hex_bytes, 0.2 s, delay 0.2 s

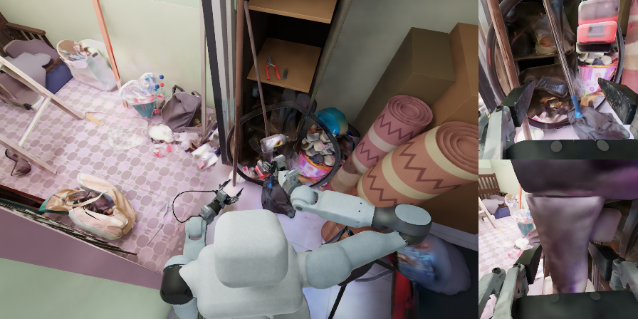R 115 958 619, -43 21 88, 89 -4 45, 62. L -26 1125 534, 63 7 78, 78 0 -63, 79. Camera 1535, -1 85 52, 100 1 0

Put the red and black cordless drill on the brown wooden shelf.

9B995176C6BE7F0809CB0800800800800800800354
